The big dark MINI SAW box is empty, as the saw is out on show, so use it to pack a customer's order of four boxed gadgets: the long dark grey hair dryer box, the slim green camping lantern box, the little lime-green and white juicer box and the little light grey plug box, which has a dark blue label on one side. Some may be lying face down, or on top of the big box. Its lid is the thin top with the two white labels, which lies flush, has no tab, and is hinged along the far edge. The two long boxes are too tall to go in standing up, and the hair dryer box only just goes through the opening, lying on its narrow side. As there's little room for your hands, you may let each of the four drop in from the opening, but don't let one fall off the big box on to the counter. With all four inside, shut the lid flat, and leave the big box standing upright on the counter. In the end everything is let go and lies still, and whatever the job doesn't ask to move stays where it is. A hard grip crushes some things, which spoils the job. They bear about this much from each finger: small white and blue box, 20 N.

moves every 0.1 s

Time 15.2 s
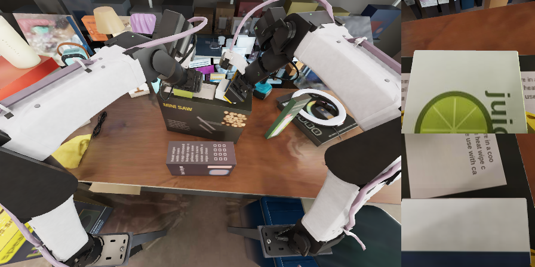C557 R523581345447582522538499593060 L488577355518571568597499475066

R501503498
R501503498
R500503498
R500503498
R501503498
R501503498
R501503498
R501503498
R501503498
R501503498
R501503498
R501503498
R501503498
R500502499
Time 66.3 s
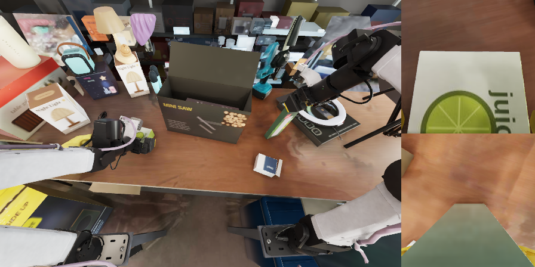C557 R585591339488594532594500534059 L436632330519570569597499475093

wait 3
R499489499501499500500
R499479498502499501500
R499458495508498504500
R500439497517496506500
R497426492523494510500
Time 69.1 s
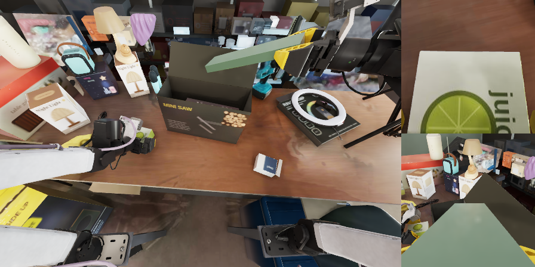C557 R543540335414514548549501587060 L436632330519570569597499475093

R464530514497483508500
R465530514498483508500
R467528512498485507500
R468532512497485506500
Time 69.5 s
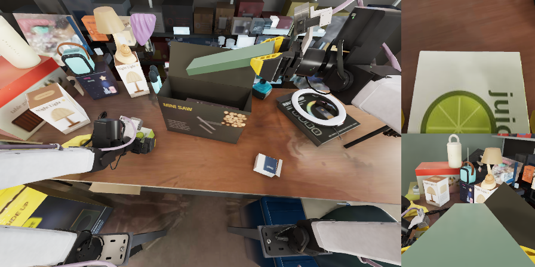C557 R532546340407505536535498593060 L436632330519570569597499475093

R468534512498485506500
R475530510497488504500
R480534507494490503500
R484533507496492502500
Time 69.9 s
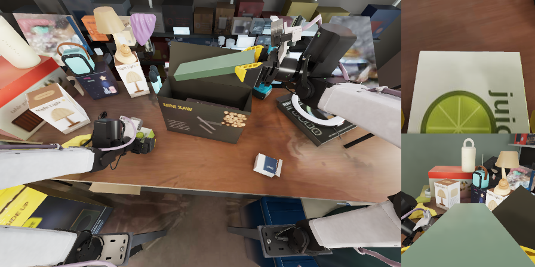C557 R524553343403500525525496597060 L436632330519570569597499475093

R489535505496494501500
R494537503495496501500
R497533502496498500500
R498528502496498500500
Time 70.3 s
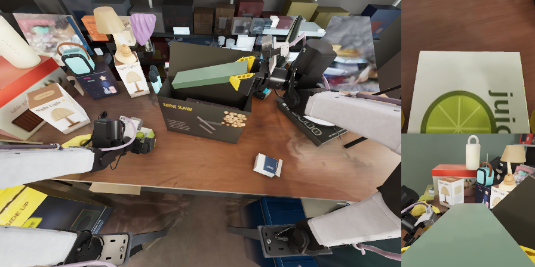C557 R522560344403499523523497597060 L436632330519570569597499475093

R498524502497498500500
R498523503497498500500
R498521502497498499500
R498521502497498499500
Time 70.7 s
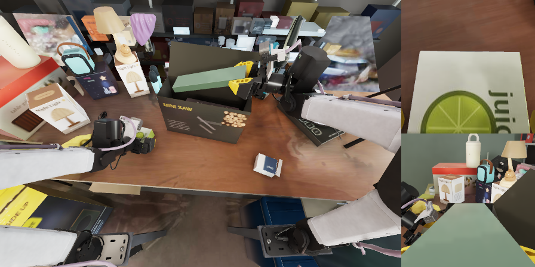C557 R522564344403499523523499597060 L436632330519570569597499475093

R498520502
R498522502
R498520502
R498516502
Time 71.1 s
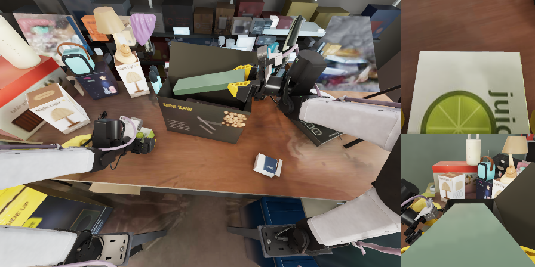C557 R522567344403500522522500597060 L436632330519570569597499475093

R498513502
R498512502
R498512502
R498512502
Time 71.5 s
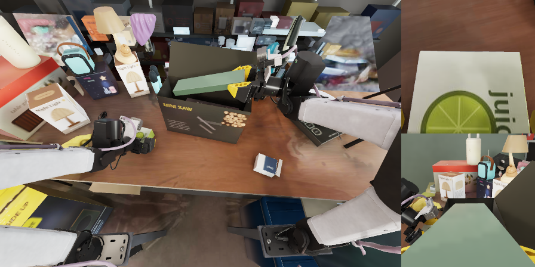C557 R522568344402500522522500598060 L436632330519570569597499475093

R499510501
R499505500
hold
hold
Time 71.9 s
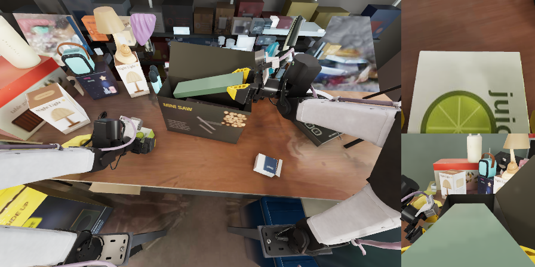C557 R522570345402500521521501598060 L436632330519570569597499475093

hold
R499500499500500500521 L500501500500500500495
R499500499500500500521 L500500500500500500495
R500501500500500500512 L500501500500500500490
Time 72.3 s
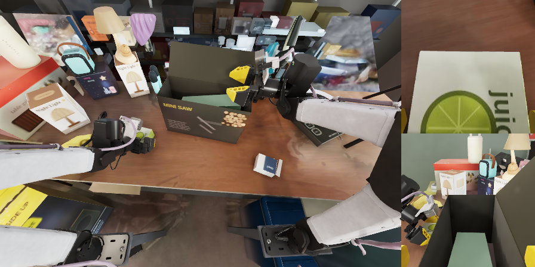C557 R522570344402500521521500598080 L436632330519570569597499475087

L500500500500500500490
L500500500500500500490
L500501500500500500490
L500500500500500500490
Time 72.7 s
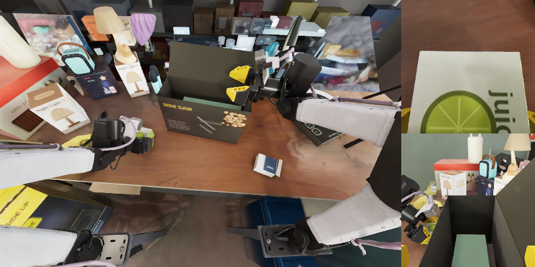C557 R522569344402500521521499598080 L436632330519570569597499475072

L500501500500500500490
L500501500500500500490
L499500500500500500490
L499500500500500500495
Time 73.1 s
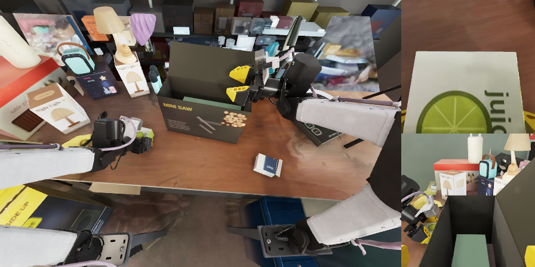C557 R522569344402500521521499598080 L436632330519570569597499475066

L499501500500500500495
L499500500500499500495
L499500500500499500505
R500493500
R500484499
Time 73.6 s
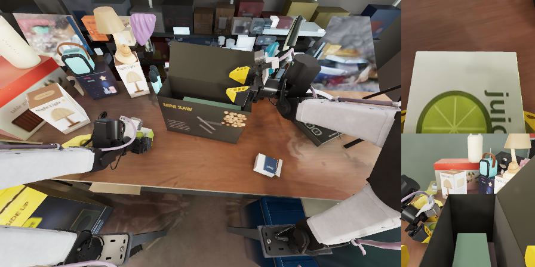C557 R522571344402501521521502598080 L436632330519570569597499475066

R506479495501502498500
R512472491504504496500
R522472483509506493500
R531475480513509491500
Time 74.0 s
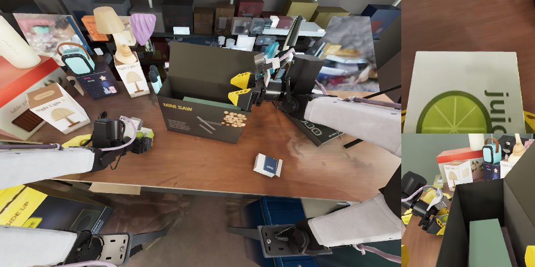C557 R523572340402508521521514597080 L436632330519570569597499475066

R530481485515509491500
R529497485512509489500
R530509484509509488500
R533513482509510486500
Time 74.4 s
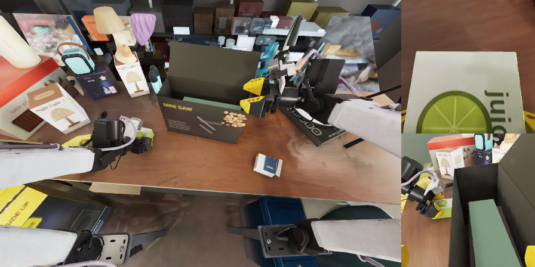C557 R532573334405517528529510595080 L436632330519570569597499475066

R533513482510509485500
R531514481510507484500
R530517482509507484500
R523511489510505487500
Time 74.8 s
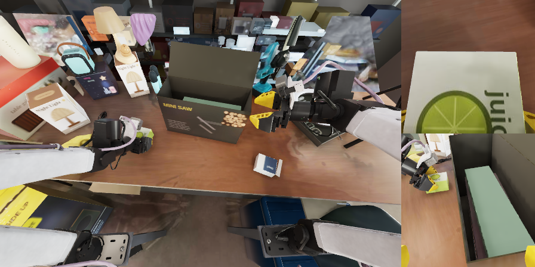C557 R541581326411530534538507592080 L436632330518570569597499476066

R521514488508504487500
R522519485504503486500
R524526482502503485500
R519517489505502487500
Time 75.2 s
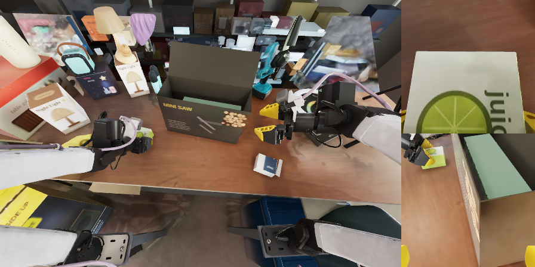C557 R547589320416541535541505591080 L436632330518570569597499476066

R519518489505501486500
R520521486502501486500
R522527482501502484500
R518520488502501487500
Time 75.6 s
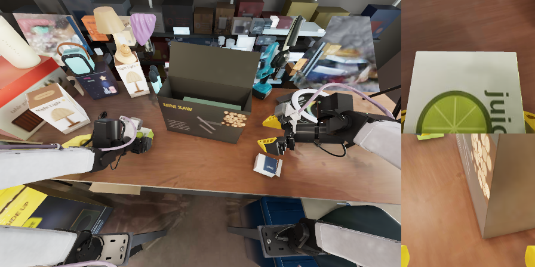C557 R552599314423553534541502591080 L436632330518570569597499476066

R519520487501500487500
R521523485500500486500
R523530482498500484500
R519522487500500487500
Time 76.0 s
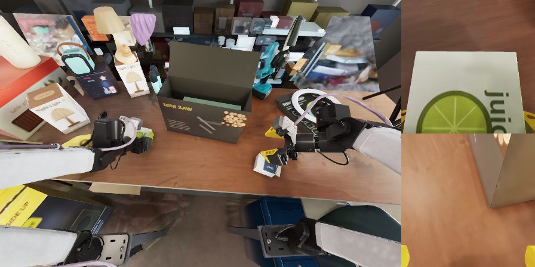C557 R557609308429564530541502591080 L436632330518570569597499476066

R519521487499500487500
R520522486498500487500
R520523485498500487500
R517518488498500489500
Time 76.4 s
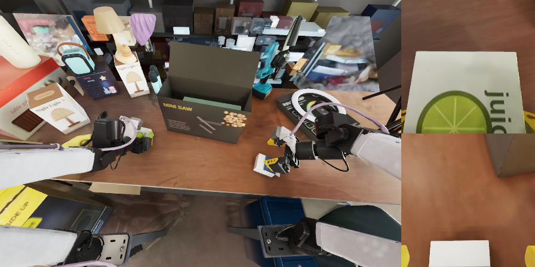C557 R562616304436572527540501592080 L436632330518570569597499476066

R515514490499500491500
R514512492499500492500
R513511493499500493500
R511509494499500494500
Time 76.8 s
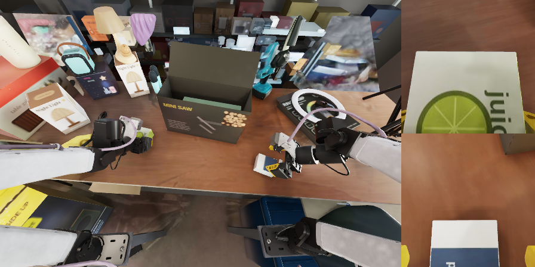C557 R565621301442578525539500592080 L436632330518570569597499476066

R510508495499500495500
R509506496499501496500
R508506496499501496500
R508507496499501496500
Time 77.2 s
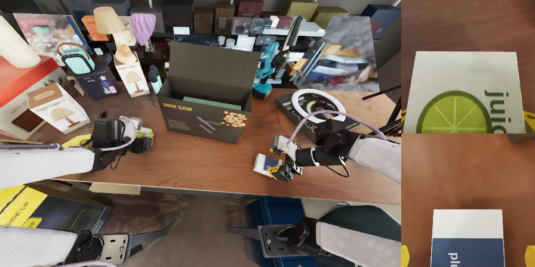C557 R566623299445580523538500592080 L436632330518570569597499476066

R508507496498501496500
R507505497499501497500
R506503499
R505501499
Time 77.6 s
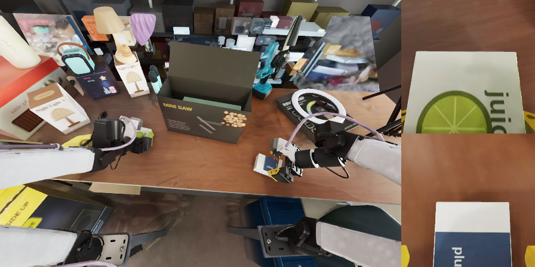C557 R567625298446582521538501593080 L436632330518570569597499476066

R505500500
R504500500
R504500500
R504500500
R504499501
R504499501
R504499501
R504499501
R504499501
R503499501
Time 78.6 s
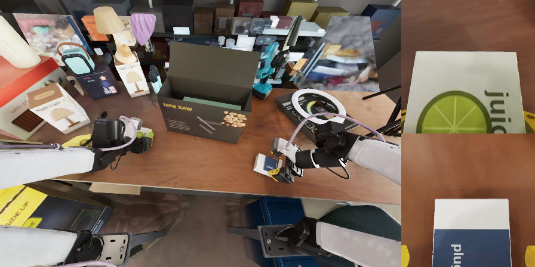C557 R568625298447582522538500592080 L436632330518570569597499476066

R502499501
hold
hold
hold
R500506501500500500514 L500489501
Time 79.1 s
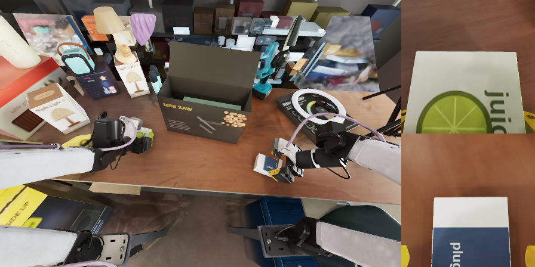C557 R568625298447582522539500592083 L436632330518570569597499476066

R499513501500500500514 L500478501
R498517501500500500506 L501463506
R496519498 L502450515504499499500
R494518499 L503438524508499498500
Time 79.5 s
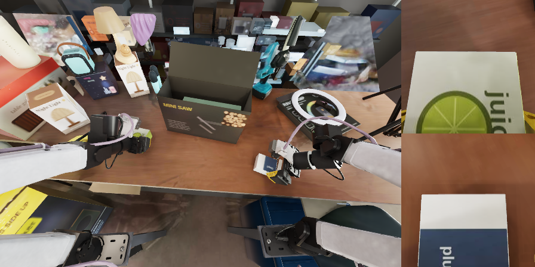C557 R569629299448582524539497592093 L436627328517575563597498476066

R494517499 L504432527510498498500
R493517498497500501500 L504433526509498498500
R492516498497499501500 L504435524508497498500
R492513498497499501500 L504447520508498498500
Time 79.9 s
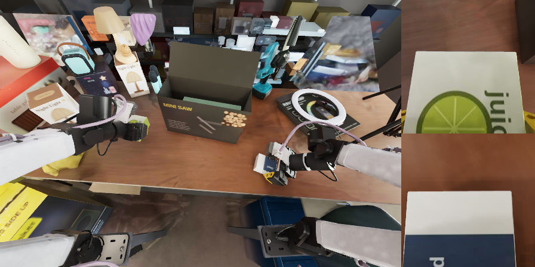C557 R568634300448582524539497592093 L436614333517574565597498477066

R493510498497500501500 L504446519508498497500
R493509499 L505444518507498497500
R493509499 L505437520508497497500
R494508498 L505444519508497498500
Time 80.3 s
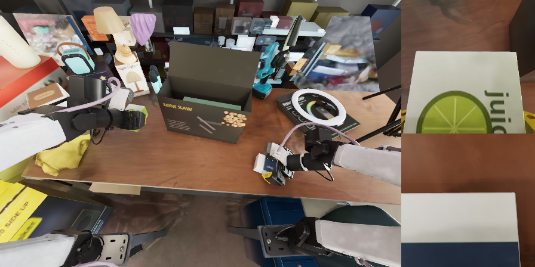C557 R568636300448582524539498592093 L437601337516573567598498479066

R494506497 L506446517507497498500
R495504498 L507446516506497498500
R495504498 L508441519507497497500
R495504498 L507453518506498497500
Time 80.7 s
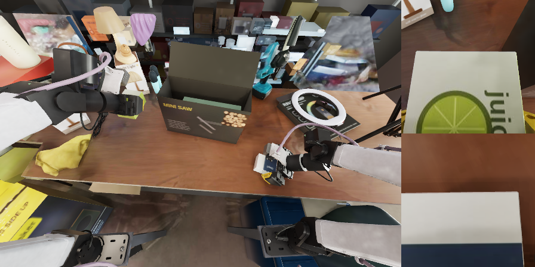C557 R567637300448582524540498592093 L439589340516571569598498480066

R495503498 L510459517504498498500
R495503498 L514461516502498498500
R495503498 L518454518504498498500
R495503498 L524453519505498498500
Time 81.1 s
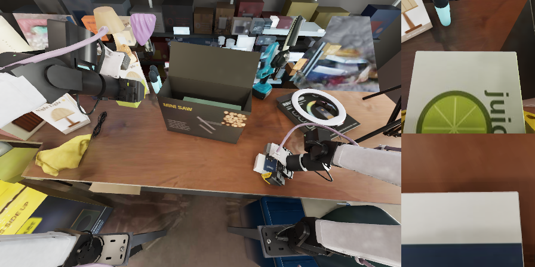C557 R567637300448582524539499592093 L443576344516570570598498480066

R495503498 L530458518504497498500
R496503498 L529468515503497498500
R498502499 L531477514502497499500
L533481513501497499500
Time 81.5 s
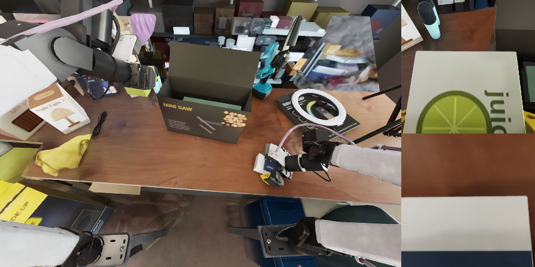C557 R566637300448582522539500592093 L454569348516570569598498480066

L539481513
L529483510502498498500
L529486510502498499500
L532487510502498499500
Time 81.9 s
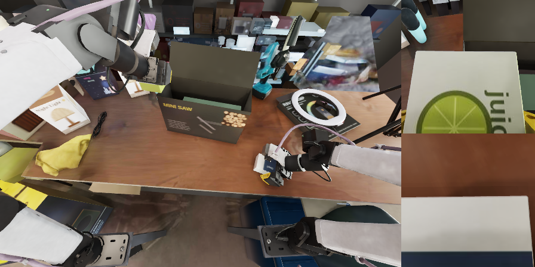C557 R566637300447582522539500592093 L466567350516571568598498478066

L540489511502498499500
L531492508
L530494508502497499500
L532494508503497499500
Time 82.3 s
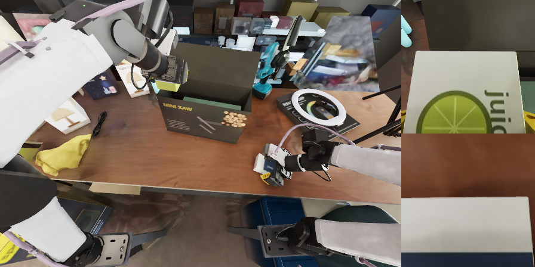C557 R566637300447582522539500592093 L478567352517572567597499477066

L538494509503498498500
L540502507
L538507508502498499500
L524515507502497499500
